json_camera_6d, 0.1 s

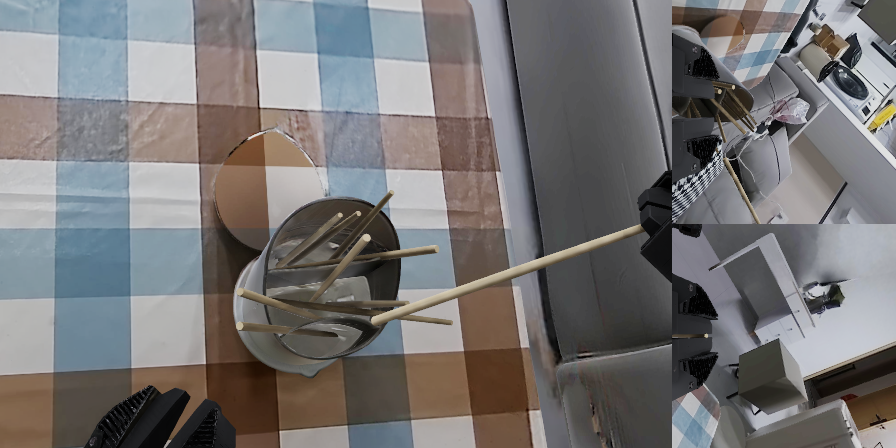R 171 -3 394, -92 -38 -9, 21 -68 70, 3. L -93 119 473, 46 -73 51, 81 12 -57, 18. Camera 709, 30 -27 -92
{"right": {"position": [0.171, -0.003, 0.394], "rotation": [0.324, -0.628, -0.707, 0.212, -0.680, 0.702], "gripper": 0.003}, "left": {"position": [-0.093, 0.119, 0.473], "rotation": [-0.355, -0.674, -0.648, 0.813, 0.120, -0.569], "gripper": 0.018}}

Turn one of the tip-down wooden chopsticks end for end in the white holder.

{"right": {"position": [0.176, 0.000, 0.387], "rotation": [0.227, -0.586, -0.778, 0.228, -0.745, 0.627], "gripper": 0.000}, "left": {"position": [-0.096, 0.126, 0.479], "rotation": [-0.289, -0.685, -0.669, 0.857, 0.126, -0.499], "gripper": 0.019}}
